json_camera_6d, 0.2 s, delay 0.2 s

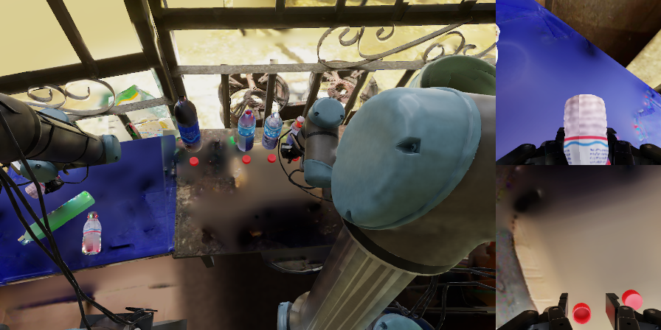R 161 -13 908, -5 33 94, -99 -17 1, 45. L -675 67 922, -52 60 61, -70 -70 10, 46. Camera 867, 5 -46 -89
{"right": {"position": [0.161, -0.013, 0.908], "rotation": [-0.161, 0.927, -0.338, -0.986, -0.169, 0.005], "gripper": 0.045}, "left": {"position": [-0.675, 0.067, 0.922], "rotation": [-0.484, 0.377, -0.790, -0.703, -0.704, 0.095], "gripper": 0.046}}

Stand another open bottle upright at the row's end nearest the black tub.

{"right": {"position": [0.326, 0.018, 0.875], "rotation": [-0.245, 0.885, -0.395, -0.969, -0.238, 0.066], "gripper": 0.045}, "left": {"position": [-0.675, 0.067, 0.922], "rotation": [-0.485, 0.376, -0.790, -0.703, -0.705, 0.096], "gripper": 0.005}}
